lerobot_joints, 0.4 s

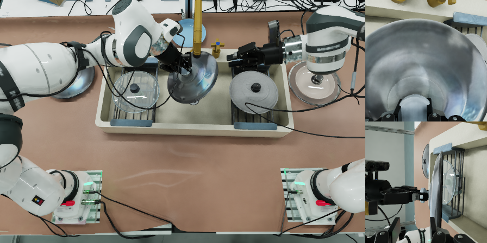R joints 27 -10 -4 -139 89 122 -36, 426 -137 353, 4 94 -34, -1 -34 -94, 43. L joints -31 8 -11 -115 -34 136 -18, 431 28 280, -3 -50 -87, -3 -87 50, 32. Camera -38 30 1035, 32 1 -95, 0 -100 -2
{"right_j1.pos": 26.7, "right_j2.pos": -10.4, "right_j3.pos": -3.6, "right_j4.pos": -139.3, "right_j5.pos": 89.3, "right_j6.pos": 122.4, "right_j7.pos": -35.6, "right_grip.pos": 48, "left_j1.pos": -31.3, "left_j2.pos": 7.6, "left_j3.pos": -11.2, "left_j4.pos": -114.8, "left_j5.pos": -33.7, "left_j6.pos": 135.9, "left_j7.pos": -17.9, "left_grip.pos": 36}

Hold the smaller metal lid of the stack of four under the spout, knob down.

{"right_j1.pos": 27.6, "right_j2.pos": -7.7, "right_j3.pos": -1.7, "right_j4.pos": -137.4, "right_j5.pos": 91.8, "right_j6.pos": 124.2, "right_j7.pos": -36.4, "right_grip.pos": 47, "left_j1.pos": -27.1, "left_j2.pos": 5.6, "left_j3.pos": -12.4, "left_j4.pos": -121.7, "left_j5.pos": -57.8, "left_j6.pos": 138.8, "left_j7.pos": 5.1, "left_grip.pos": 0}
